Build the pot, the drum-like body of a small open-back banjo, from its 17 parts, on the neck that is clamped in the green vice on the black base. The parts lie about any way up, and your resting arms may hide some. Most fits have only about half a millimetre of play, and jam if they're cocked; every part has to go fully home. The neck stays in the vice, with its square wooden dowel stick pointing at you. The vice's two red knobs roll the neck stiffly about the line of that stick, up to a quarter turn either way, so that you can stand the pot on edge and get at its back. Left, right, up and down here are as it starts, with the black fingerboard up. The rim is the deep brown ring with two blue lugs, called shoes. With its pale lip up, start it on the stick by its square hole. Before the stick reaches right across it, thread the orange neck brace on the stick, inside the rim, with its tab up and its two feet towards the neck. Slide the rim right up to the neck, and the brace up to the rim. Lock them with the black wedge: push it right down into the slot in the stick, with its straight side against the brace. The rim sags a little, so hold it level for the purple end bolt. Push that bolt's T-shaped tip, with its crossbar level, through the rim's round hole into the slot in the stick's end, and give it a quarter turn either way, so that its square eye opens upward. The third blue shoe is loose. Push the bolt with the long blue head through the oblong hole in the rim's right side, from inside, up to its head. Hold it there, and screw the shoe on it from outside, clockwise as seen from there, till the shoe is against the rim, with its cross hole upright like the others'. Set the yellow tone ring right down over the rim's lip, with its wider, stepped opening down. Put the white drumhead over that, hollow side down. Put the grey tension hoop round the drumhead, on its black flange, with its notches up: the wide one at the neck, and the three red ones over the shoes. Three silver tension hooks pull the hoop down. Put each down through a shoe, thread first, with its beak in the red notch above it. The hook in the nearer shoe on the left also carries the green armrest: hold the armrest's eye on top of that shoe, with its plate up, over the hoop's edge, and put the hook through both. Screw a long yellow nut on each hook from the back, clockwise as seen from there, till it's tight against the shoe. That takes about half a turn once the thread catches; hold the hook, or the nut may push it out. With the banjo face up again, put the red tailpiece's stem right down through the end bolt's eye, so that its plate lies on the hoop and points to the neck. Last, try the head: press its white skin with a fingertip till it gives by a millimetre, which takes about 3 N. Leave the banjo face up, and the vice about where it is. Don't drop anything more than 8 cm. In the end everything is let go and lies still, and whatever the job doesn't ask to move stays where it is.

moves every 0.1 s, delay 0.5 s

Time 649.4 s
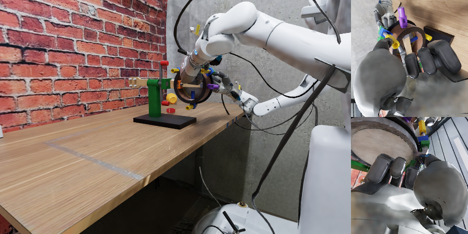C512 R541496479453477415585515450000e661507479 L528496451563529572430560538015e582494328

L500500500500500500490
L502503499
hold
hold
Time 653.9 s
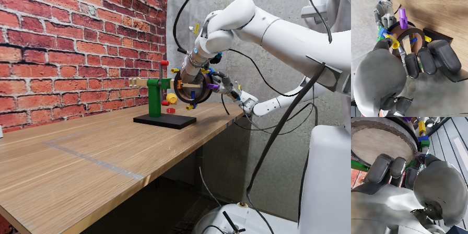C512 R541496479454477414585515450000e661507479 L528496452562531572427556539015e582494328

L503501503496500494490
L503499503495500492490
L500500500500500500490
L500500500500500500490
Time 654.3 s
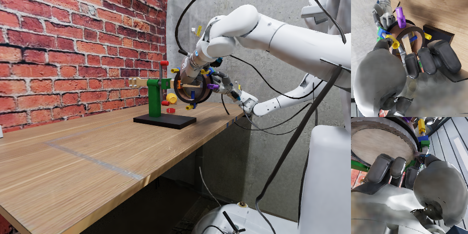C512 R541496479454477414585515450000e661507479 L528497451562531573426555539015e585494327

L502502499
hold
hold
hold
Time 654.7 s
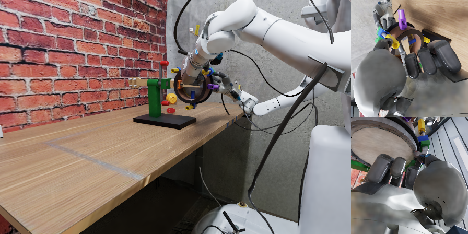C512 R541496479453477414585515450000e661507479 L528496452563530572429560537015e581494328

L500499498504500503490
L499498497509499507490
L500500500500500500490
L500500500500500500490
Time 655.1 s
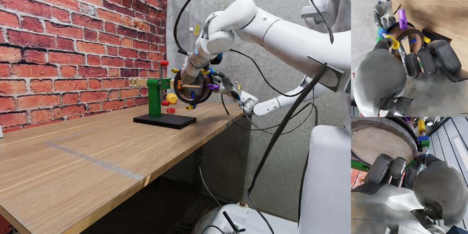C512 R541496479453477415585515450000e661507479 L528497451563529572430562536015e582494328

L498492501503501504490
hold
hold
hold
hold
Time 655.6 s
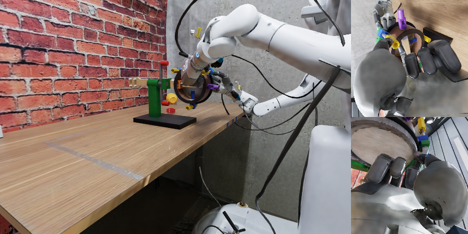C512 R541496479453477415585515450000e661507479 L528496451562529573428558538015e585494327

L498499499501498501490
L497500498501498502490
L498500499
hold
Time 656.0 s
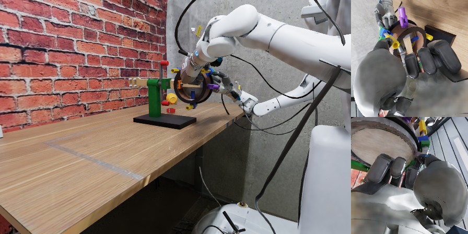C512 R541496479454477414585515450000e661507479 L528496451562529573427556540015e586494327

L500500502
L502500504
L503500504498500497490
L502499504496500493490
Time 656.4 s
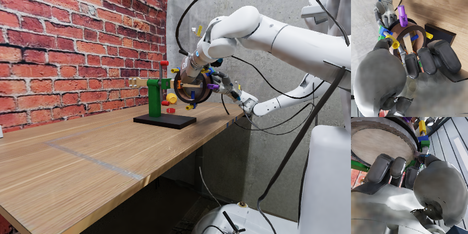C512 R541496479454477414585515450000e661507479 L528495451561529574426555540015e587494327

L501497504496500492490
L501496505496501493490
L500500500500500500490
L500500500500500500490
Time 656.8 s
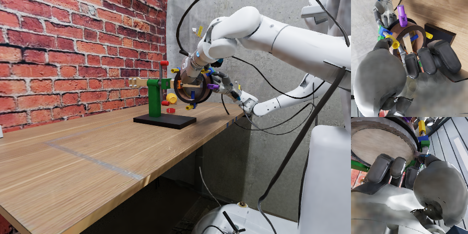C512 R541496479454477414585515450000e661507479 L528496451561529574426556539015e587494327

L501502499
L500498499
hold
hold
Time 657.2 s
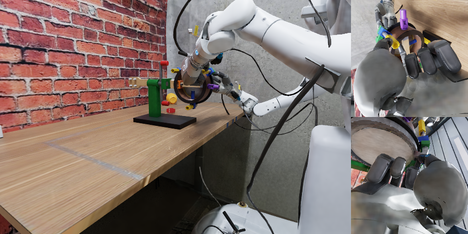C512 R541496479453477415585515449000e661507479 L528496452563527573432564536015e581495330

hold
hold
L498499500502502507490
L496497499505504514490
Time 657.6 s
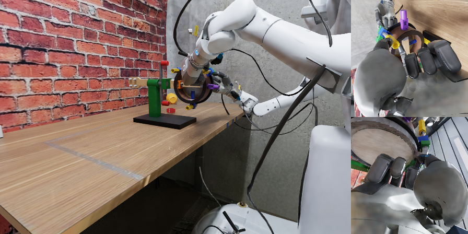C512 R541496479453477414585515450000e661507479 L528496451563526573433565535015e582495329

L500500500500500500490
L500500500500500500490
L499495502502501505490
L500499500501501503490
hold
